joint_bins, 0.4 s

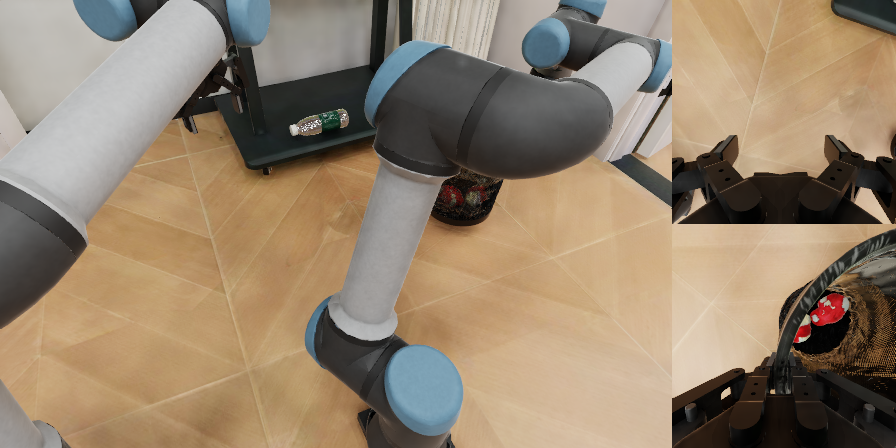R joints -244 -71 78 -95 -86 -196, 409 -711 293, 5 6 -100, 74 67 8, 10. L joints -221 -81 72 -84 -92 -58, 507 -55 430, 2 -6 -100, 29 -96 6, 85. Camera -202 5 852, 65 -27 -71, -38 -92 0

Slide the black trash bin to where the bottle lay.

120 147 102 136 128 124 0 128 128 128 128 128 128 255
